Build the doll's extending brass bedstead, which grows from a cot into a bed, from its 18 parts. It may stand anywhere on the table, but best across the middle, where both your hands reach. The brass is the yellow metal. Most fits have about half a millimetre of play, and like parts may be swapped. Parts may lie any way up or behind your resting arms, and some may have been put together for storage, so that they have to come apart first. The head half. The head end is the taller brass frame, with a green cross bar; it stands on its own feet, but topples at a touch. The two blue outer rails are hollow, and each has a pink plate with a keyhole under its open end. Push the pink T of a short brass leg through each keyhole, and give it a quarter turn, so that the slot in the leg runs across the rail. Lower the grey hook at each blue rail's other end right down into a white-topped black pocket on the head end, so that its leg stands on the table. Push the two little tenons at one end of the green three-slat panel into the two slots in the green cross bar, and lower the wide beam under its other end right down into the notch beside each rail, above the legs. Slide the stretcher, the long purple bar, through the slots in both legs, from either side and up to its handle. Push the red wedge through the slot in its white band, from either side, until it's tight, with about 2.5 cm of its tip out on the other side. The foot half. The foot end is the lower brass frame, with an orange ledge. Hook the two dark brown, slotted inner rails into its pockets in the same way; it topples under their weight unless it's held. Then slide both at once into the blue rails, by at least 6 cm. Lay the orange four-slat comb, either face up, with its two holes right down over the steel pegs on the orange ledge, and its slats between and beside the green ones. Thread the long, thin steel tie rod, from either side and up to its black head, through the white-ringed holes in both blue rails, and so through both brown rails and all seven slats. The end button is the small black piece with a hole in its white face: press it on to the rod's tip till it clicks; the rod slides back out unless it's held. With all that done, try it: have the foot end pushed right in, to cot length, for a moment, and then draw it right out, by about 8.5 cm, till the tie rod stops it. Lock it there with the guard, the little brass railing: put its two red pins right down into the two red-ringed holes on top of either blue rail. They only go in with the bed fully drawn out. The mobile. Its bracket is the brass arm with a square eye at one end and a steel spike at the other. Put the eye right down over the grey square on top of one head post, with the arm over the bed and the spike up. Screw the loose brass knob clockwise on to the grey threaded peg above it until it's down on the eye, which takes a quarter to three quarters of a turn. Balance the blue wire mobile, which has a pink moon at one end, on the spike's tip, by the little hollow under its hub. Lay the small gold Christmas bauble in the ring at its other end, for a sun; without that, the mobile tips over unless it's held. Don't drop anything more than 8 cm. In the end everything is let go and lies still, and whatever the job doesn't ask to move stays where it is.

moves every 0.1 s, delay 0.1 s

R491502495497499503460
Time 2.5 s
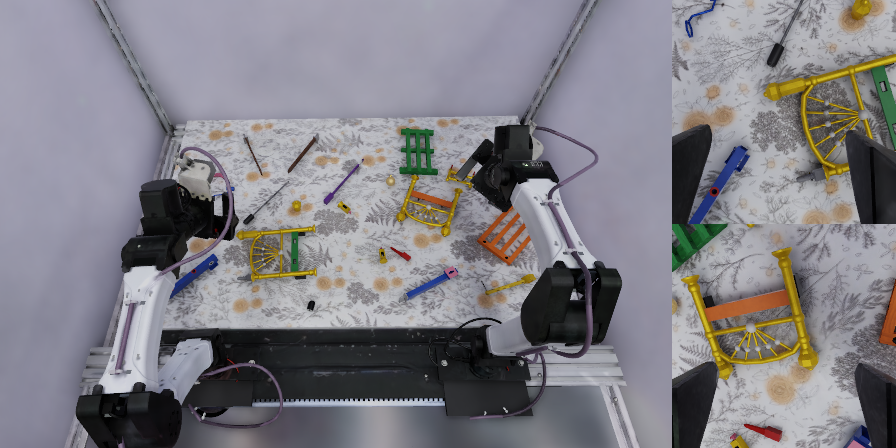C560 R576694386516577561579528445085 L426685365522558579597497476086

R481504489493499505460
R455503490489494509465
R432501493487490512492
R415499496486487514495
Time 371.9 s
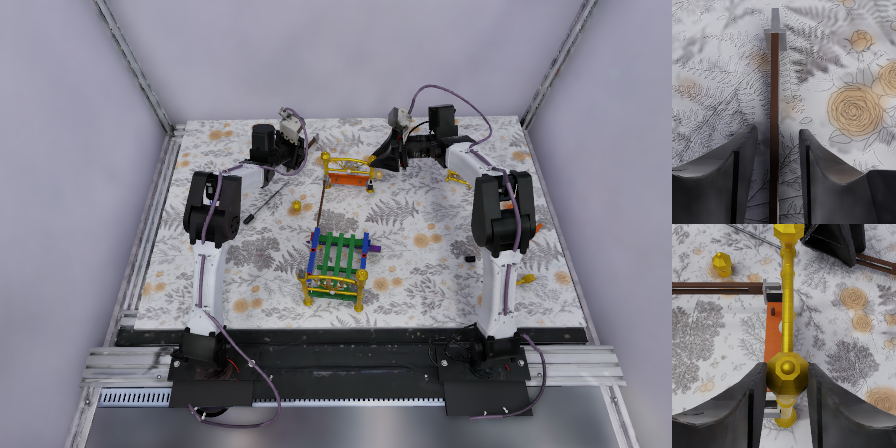C560 R516704417403522512512497599025 L467730450555541573579500439027

L502507504498498499500
L502506503498498500500
L500505500497498500500
L499503500498498500500
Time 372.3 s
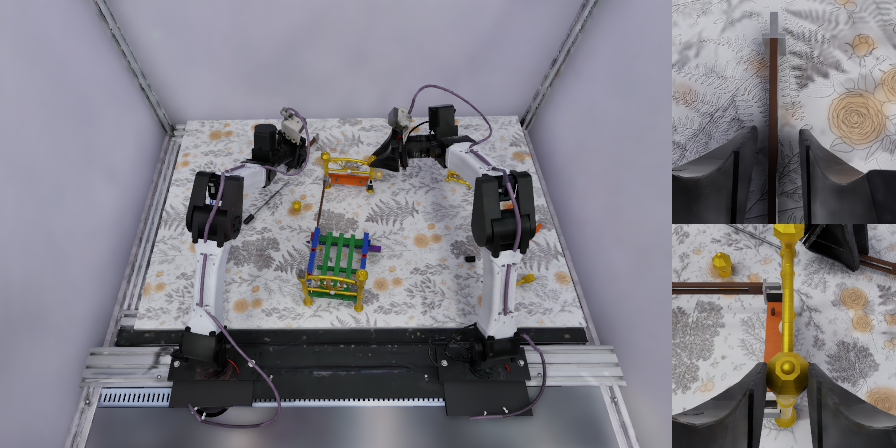C560 R516704417403522512512497599025 L468732451555541573579500439027

L498502500
L498503500498498499500
L498503500498498499500
L498503500
L498503500
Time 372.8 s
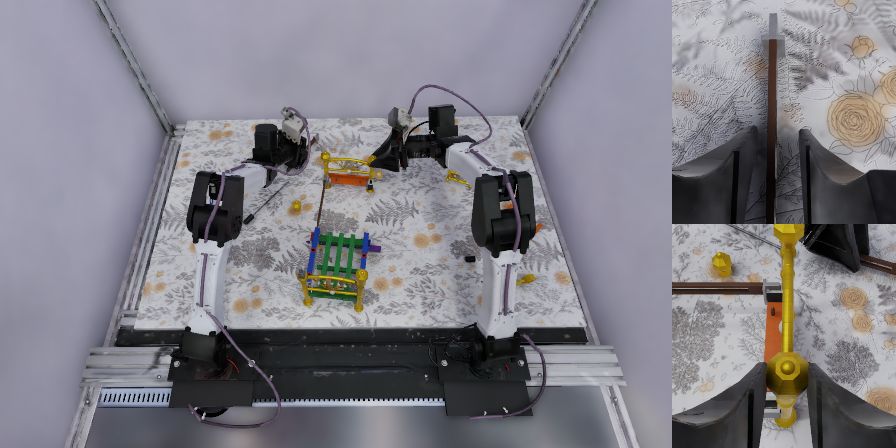C560 R516704417403522512512497599025 L468732451555541573580499440027

L499502500
hold
hold
L499500500500500500472
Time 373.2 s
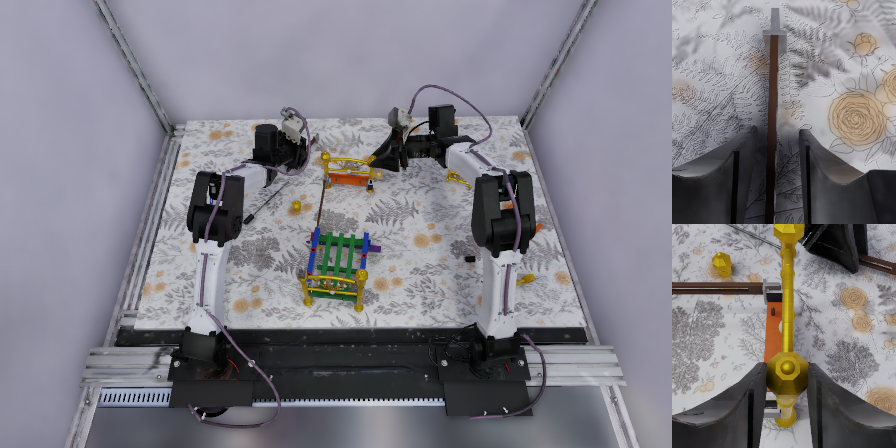C560 R516704417403522512512497599025 L468732451555542573581498441023

L499499500500500500472
L499500500500500500482
hold
hold
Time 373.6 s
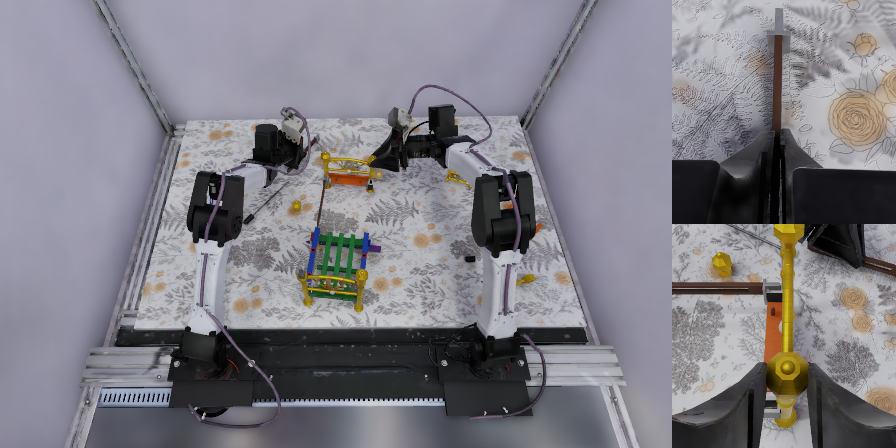C560 R516704417403522512512497599025 L468732451554542573581498441005

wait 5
L500499498499501501496
L500498497497501501496
L500488495496499501496
L499477494495498501496
L501452493495494500496
L502428493496490499496
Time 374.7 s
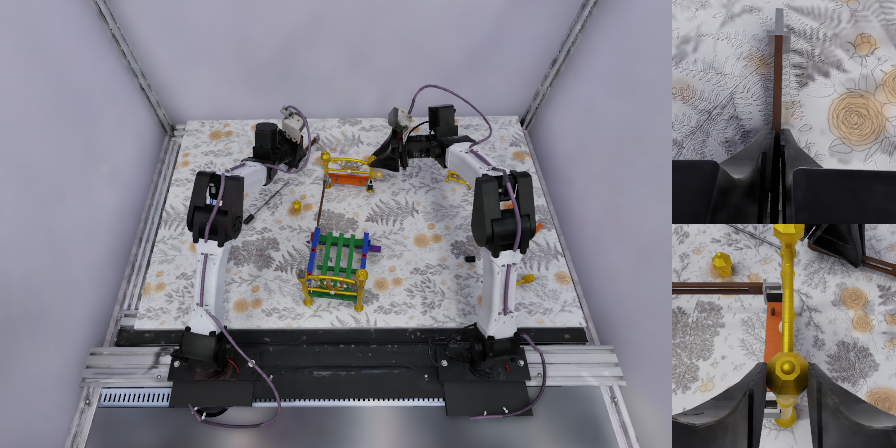C560 R516704417403522512512497599025 L467731450552547571582495443005

L510404487498486498496
L517383484503484496496
L524378473505482495496
L527383464504480494496
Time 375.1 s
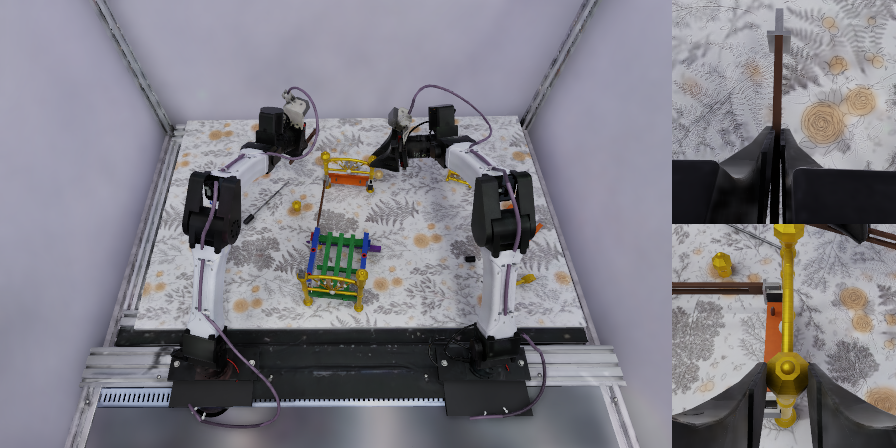C560 R516704417403522512512497599025 L472710446545548575588493452005

L528401452501478493496
L527417444499477493496
L527436435498476493496
L526449429498476493496
